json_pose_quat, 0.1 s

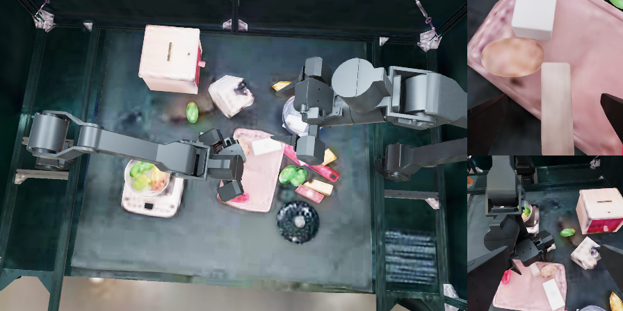R 42 -110 326, 8 78 -62, 99 -11 -1, 86. L -6 -20 32, 18 -45 -88, -92 -39 1, 86. Camera -157 -26 925, 19 0 -98, 3 -100 0
{"right": {"position": [0.042, -0.110, 0.326], "rotation": [0.293, -0.673, -0.598, -0.322], "gripper": 0.086}, "left": {"position": [-0.006, -0.020, 0.032], "rotation": [0.140, 0.808, -0.533, 0.207], "gripper": 0.086}}

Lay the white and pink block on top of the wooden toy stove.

{"left": {"position": [-0.006, -0.021, 0.032], "gripper": 0.047}}
